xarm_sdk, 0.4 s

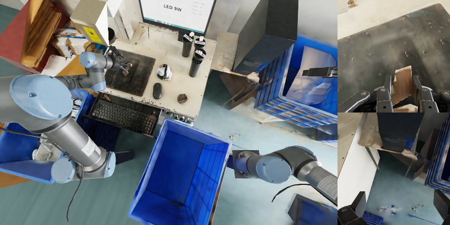R 366 -543 421, 48 -1 -88, -2 -100 1, 87. L 647 292 45, 44 -37 -82, -64 -77 0, 30. Camera 102 0 868, 24 0 -97, 0 -100 0
right.set_servo_cartesian([366.4, -543.3, 420.9, 179.6, -28.6, -0.8])
right.set_gripper_position(847)
left.set_servo_cartesian([646.6, 292.2, 44.6, -180.0, -35.2, -40.0])
left.set_gripper_position(289)

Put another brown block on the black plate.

left.set_servo_cartesian([646.7, 292.2, 35.2, -180.1, -35.2, -40.0])
left.set_gripper_position(0)
